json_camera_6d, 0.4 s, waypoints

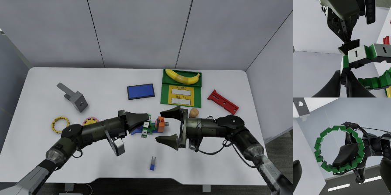R 47 94 682, -97 0 25, -19 66 -73, 99. L -7 69 677, 95 -23 22, -5 56 83, 8. Camera 952, 2 -46 -89
{"right": {"position": [0.047, 0.094, 0.682], "rotation": [0.162, 0.752, 0.639, -0.186, 0.659, -0.728], "gripper": 0.099}, "left": {"position": [-0.007, 0.069, 0.677], "rotation": [0.317, 0.794, -0.519, -0.053, 0.562, 0.826], "gripper": 0.008}}

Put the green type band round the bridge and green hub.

{"right": {"position": [0.047, 0.093, 0.686], "rotation": [0.162, 0.760, 0.630, -0.196, 0.650, -0.734], "gripper": 0.100}, "left": {"position": [-0.007, 0.069, 0.677], "rotation": [0.317, 0.792, -0.521, -0.051, 0.563, 0.825], "gripper": 0.000}}
